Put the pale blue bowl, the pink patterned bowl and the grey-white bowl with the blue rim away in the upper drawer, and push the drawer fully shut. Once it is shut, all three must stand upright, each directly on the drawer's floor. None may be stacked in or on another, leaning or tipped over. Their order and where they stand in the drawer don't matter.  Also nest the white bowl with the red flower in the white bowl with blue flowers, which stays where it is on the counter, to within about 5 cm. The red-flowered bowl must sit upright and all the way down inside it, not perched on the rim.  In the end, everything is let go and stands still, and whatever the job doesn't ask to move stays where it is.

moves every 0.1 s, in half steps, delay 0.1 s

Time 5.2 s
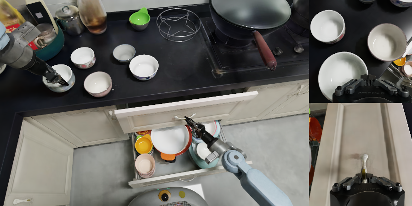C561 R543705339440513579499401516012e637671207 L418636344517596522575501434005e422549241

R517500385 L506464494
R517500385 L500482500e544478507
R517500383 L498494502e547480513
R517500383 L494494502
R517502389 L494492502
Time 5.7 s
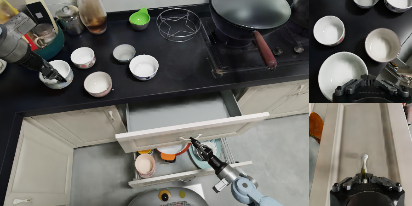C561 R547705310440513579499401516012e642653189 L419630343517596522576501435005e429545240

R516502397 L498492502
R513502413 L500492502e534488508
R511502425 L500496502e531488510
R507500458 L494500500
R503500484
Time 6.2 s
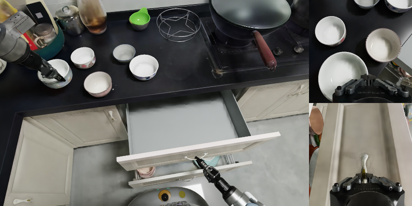C561 R550705289440513579499401516012e643637179 L418629344516596523576503435005e432543241

hold
hold
hold
hold
hold
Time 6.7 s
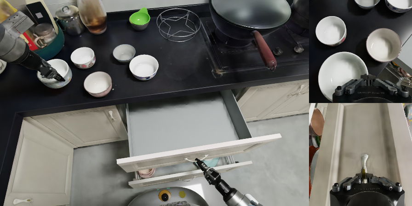C561 R551705288440514579499401516012e643636178 L418629344516596523576502435005e433543240

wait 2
L516500475500504500496
L529498448500508500496
L548496411500514498496
L557496389500518500496
L571508382500520500496
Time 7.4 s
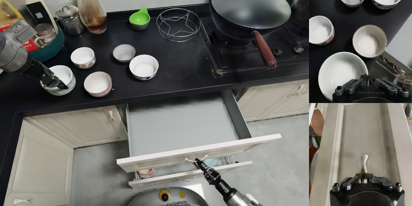C561 R551705288440514579499401517012e643636178 L426629329518596521570503428005e434538228

L581520387500522500496
L590544401498522498496
L597560418498522498496
L604580442498522498496
L603590460498520500496
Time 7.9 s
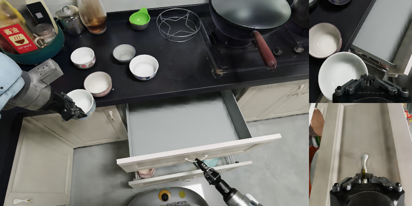C561 R551705288440514579499401517012e643636178 L445638310522596519557503418005e436535211

L600600478498520500496
L597604488498518500496e480512559
L595606492496518500496e477518575
L597606492496518498496
L597608494498516498496
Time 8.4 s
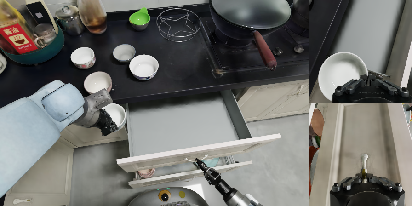C561 R551705288440514579499401517012e643636178 L469662307524596516544504410005e434537222

L593608492498516500496
L589610493496516500496e493548616
L584612497496514500496e484564623
L576618505496508498496
L566622508
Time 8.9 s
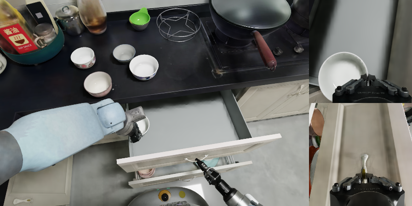C561 R551705288440514579499401517012e643636178 L490689308526596513534503406005e435547249

L544628507e489602614
L530632502e470618602
L516616497
L508596494
L502562498e476566533
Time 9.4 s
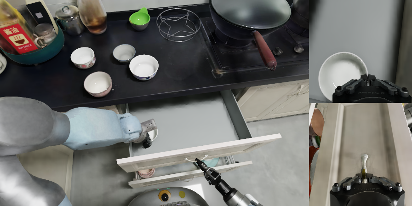C561 R551705288440514579499401517012e643636178 L498721310526596511533502406005e434570274

L498542498e467556518
L504516500
L504504500
hold
hold
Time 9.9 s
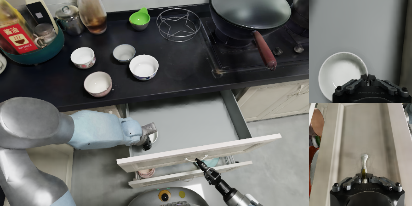C561 R551705288440514579499401517012e643636178 L498726310526596511533502406005e431577277

hold
L500498500502502500528
L500500500502502500528
L498472496500500500523
L494444498500500500507
L478412499e467442442
L464398494e463432424
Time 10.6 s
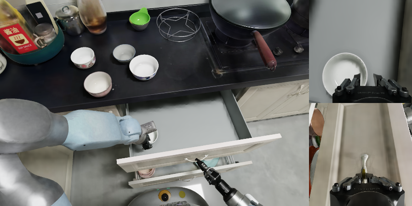C561 R551705288440514579499401517012e643636178 L497719309526596511533502405031e429572272

L444390497504506502500
L426392497504510506500
L419390509504512508500
L423388517506518508500
L426384530509522511500
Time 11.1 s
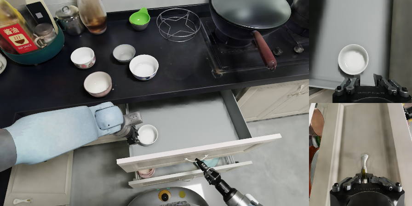C561 R551705288440514579499401517012e643636178 L482692308524597509523503403031e421556251

L428384534509522511500
L430384536509524511500
L430384538509524513500
L429384542509526513500
L429386546509526513500e490494463
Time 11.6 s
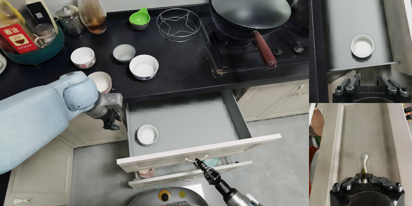C561 R551705288440514579499401517012e643636178 L465664314517598510499510400031e420547233

L424394555509526513500e485504481
L428398564511526511500
L425412574509526511500
L423422581507526510500
L437448574507518508500
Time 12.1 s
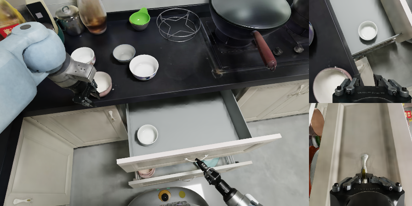C561 R551705288440514579499401517012e643636178 L447640327510599513473515405031e419547231

L452464563506512506500
L476486531502508504500
L491496513
hold
hold
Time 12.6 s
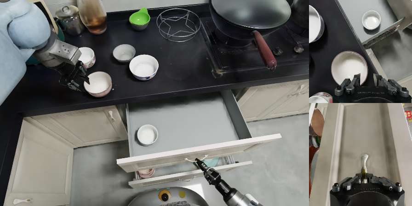C561 R551705288440514579499401517012e643636178 L439634337507599515465517408031e420549237

L500522502
L500544506
L500562502
L498566502
L498554502
L498542500
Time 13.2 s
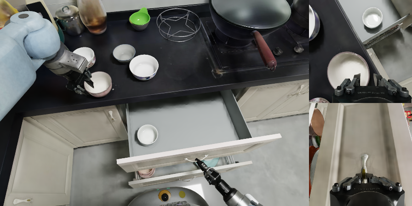C561 R551705288440514579499401517012e643636178 L440644339507599516464517408031e419550240

L496522500
L496510498
L496502498
L496502498
L496502498
hold
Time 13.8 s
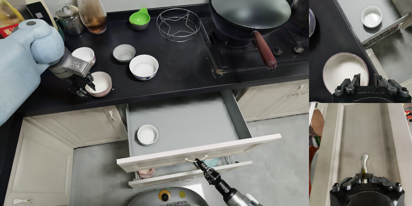C561 R551705288440514579499401517012e643636178 L439648339507599515464516408031e419551241

hold
hold
L500500500500498500469
L500498500500498500469
L502498500500500500479
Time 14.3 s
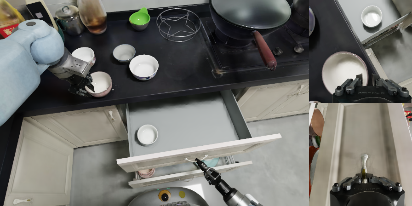C561 R551705288440514579499401517012e643636178 L439648339507599515465516408013e419551241

hold
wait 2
L500476502
L500452502
L498424500e517478481
L496412492e518476473
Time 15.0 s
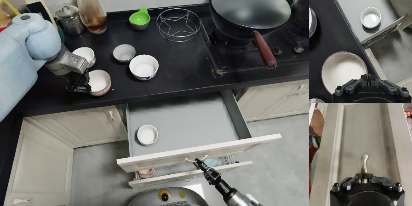C561 R551705288440514579499401517012e643636178 L439643338507599514465515408004e420550240

L491422489
L491438487
L496468492
L500486500
hold
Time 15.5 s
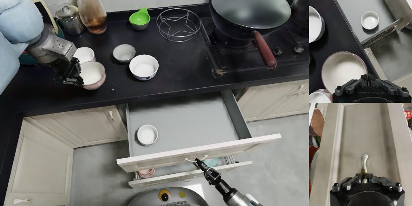C561 R551705288440514579499401517012e643636178 L438629335506599515465516408004e422546234

hold
L519506479500504500497
L537516458500508500497
L564532432500514500497
L581544417500516500497
L593560418498518502497e509484458
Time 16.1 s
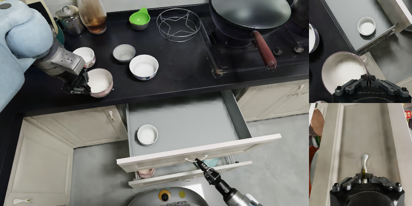C561 R551705288440514579499401517012e643636178 L449634324509599515458517411004e421545229

L597572428498518502497e511488479
L597586446498518502497
L597594458498518502497
L592602476498516502497
L589608485498514502497
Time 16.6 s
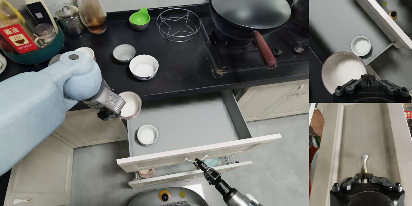C561 R551705288440514579499401517012e643636178 L471652314511598514447518417004e425543229

L589608493498514502497e528520594
L590608496498514502497e530532604
L594608500496512500497
L592606502496512502497
L594602510498508502497
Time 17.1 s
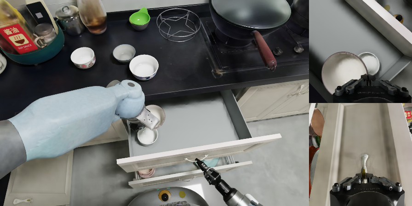C561 R551705288440514579499401517012e643636178 L494678314512599513438517423004e434549251

L597598516500506500497e537578612
L599596522e529598612
L605594524
L583606521
L555620515e521622581
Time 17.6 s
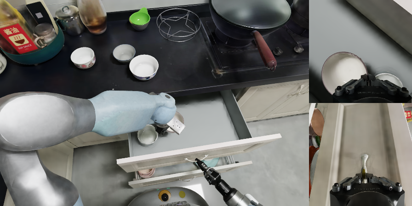C561 R551705288440514579499401517012e643636178 L520704320512598512436518426004e447569278

L518616505e488626565
L510602493
L504566498
L498544500e485558517
L498520502e481540509
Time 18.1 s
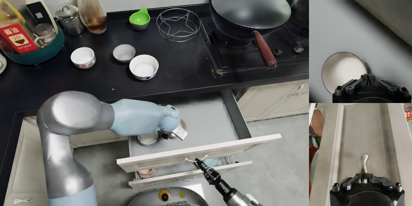C561 R551705288440514579499401517012e643636178 L522724321512599512435517426004e449588288

L502508496
hold
hold
hold
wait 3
L500500500500500500529
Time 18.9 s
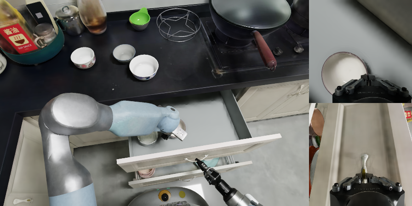C561 R551705288440514579499401517012e643636178 L522726321512599512436517425004e446592289

L500500500500500500529
L498470498500500502524
L496440496500500502507e467484486
L480404497e438468470
L462392494500498496500
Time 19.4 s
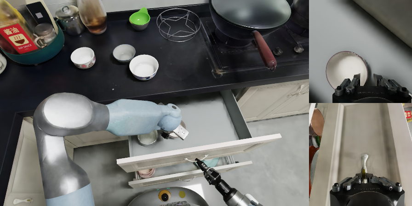C561 R551705288440514579499401517012e643636178 L521718320510599512435516425032e442589286

L436384496502494492500
L420386495501490490500
L412388501501482486500
L418386505503478480500
L417384509505472476500
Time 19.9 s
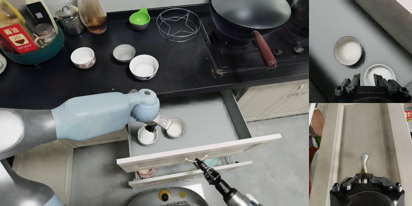C561 R551705288440514579499401517012e643636178 L502687320520597515447523418032e417577266

L421384511506470474500
L422388527503470476500
L423390541503472476500
L426398568505474478500e455524445
L429406586505476480500e474522470
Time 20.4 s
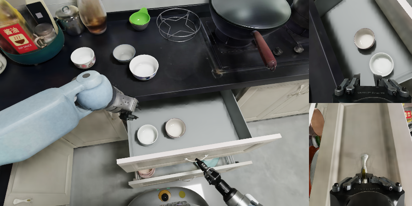C561 R551705288440514579499401517012e643636178 L485662327533592523472533410032e398577246

L437422606503480484500
L441434617503484486500
L448448627503486490500
L450454631501486490500
L454456631500488492500
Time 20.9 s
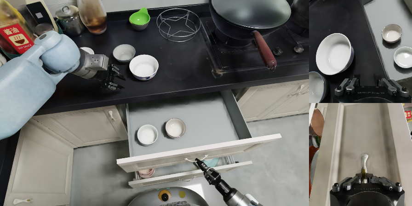C561 R551705288440514579499401517012e643636178 L471645354540586531489537408032e400579249

L448456633502488492500
L457464608502490492500e548514567
L465474584500492494500
L481486545
L493494518
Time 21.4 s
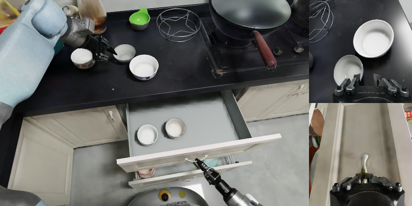C561 R551705288440514579499401517012e643636178 L462636380542584534498538408032e411581265

hold
hold
hold
L509522509
L519542519
L527562524
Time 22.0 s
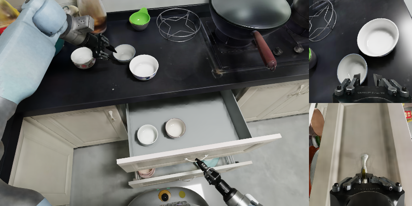C561 R551705288440514579499401517012e643636178 L463639382543584534499539408032e413582267

L526566526
L519554521
L515540515
L506518508
L500508502
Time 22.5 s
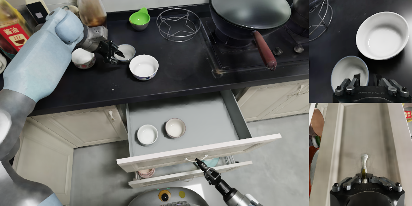C561 R551705288440514579499401517012e643636178 L468650386543584534499538408032e415586272

L496502502
L496502502
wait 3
L500500500500500500468
L500500500500500500468
L500500500500500500478
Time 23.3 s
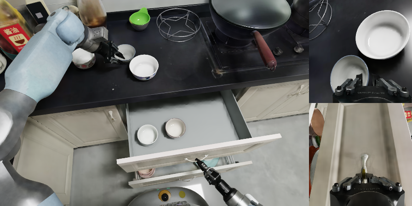C561 R551705288440514579499401517012e643636178 L468650387543584534498538408013e416587272

hold
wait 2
L500476500
L500454500
L500422496
L503404490
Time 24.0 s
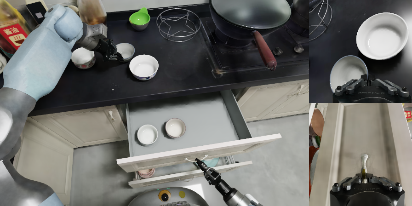C561 R551705288440514579499401517012e643636178 L468646386542585533498537407004e417585272

L503412486
L503430484
L501462490
L500482496
L500494500
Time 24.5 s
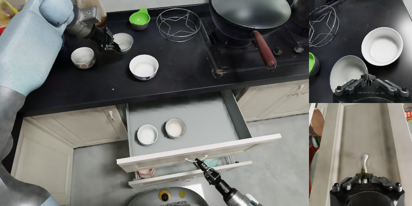C561 R551705288440514579499401517012e643636178 L468632383542584534498538408004e417579269

L500494500
L500494500
L500494500
L500494500
L500496500
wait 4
L519498477500502500497
L537498454500506500497
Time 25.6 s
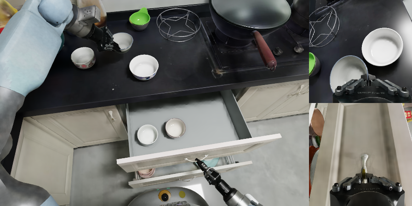C561 R551705288440514579499401517012e643636178 L468631382542584534499538408004e416578267

L565498420500512500497
L580500401500516500497
L591500387500518502497
L591500385500518502497
L591500385500518502497
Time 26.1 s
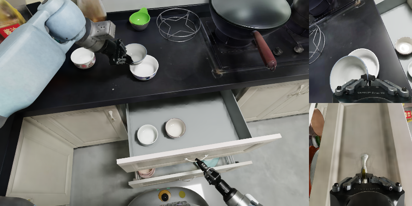C561 R551705288440514579499401517012e643636178 L484630362546584530490538408004e409575259

L589500387500518500497
L591504387500518500497
L591510387500518502497
L593528395500518502497
L594544406500518500497
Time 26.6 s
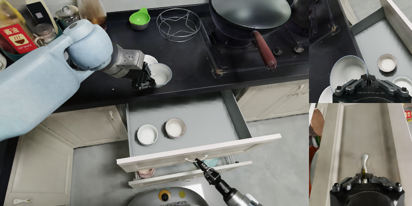C561 R551705288440514579499401517012e643636178 L507631335549584524478539410004e406573253

L593572424500520502497
L592592437498520502497
L585610459498518502497
L576620473498516502497
L571626484498516502497
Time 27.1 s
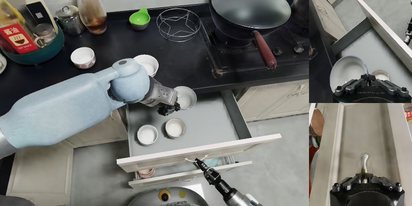C561 R551705288440514579499401517012e643636178 L531652321553583517464540416004e413577263

L567628488496516502497
L569628492496514500497
L568626498498512500497
L570624500498510502497
L574622505498508502497e568584566
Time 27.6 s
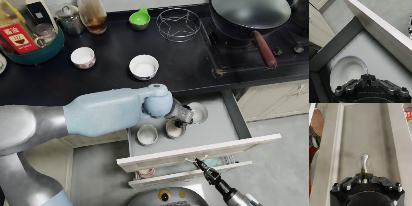C561 R551705288440514579499401517012e643636178 L547679320554584511455539420004e425587278

L577620511e570596560
L579618515
L561622512
L537634510
L514622503e523602513
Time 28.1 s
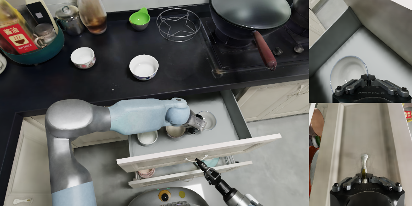C561 R551705288440514579499401517012e643636178 L564708323554584509453539421004e442607291

L504604496e508596504
L502568496
L502544496
L504522496
L502512494e498516498
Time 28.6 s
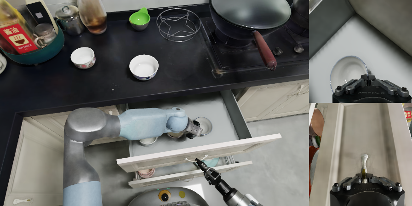C561 R551705288440514579499401517012e643636178 L565726323554584509453538420004e445622292

L502504496e498512498
L502502496
hold
hold
hold
hold
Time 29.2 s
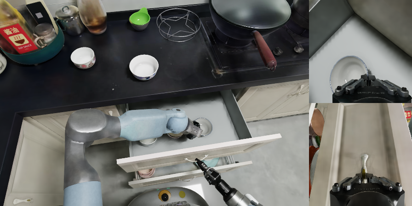C561 R551705288440514579499401517012e643636178 L566727323554584509453538421004e445624292

hold
hold
L500500500500500500529
L500500500500500500529
L492472500500500500524
L484446497500500500507
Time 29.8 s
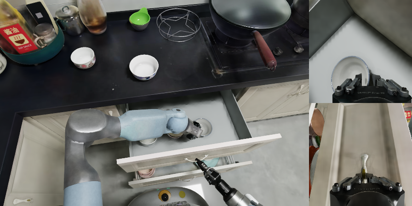C561 R551705288440514579499401517012e643636178 L565727322554584509453538421028e444623292

L464414498e443466484
L446400491500498500500e427460476
L425396489498492498500
L413400485498490498500
L402406490496482500500
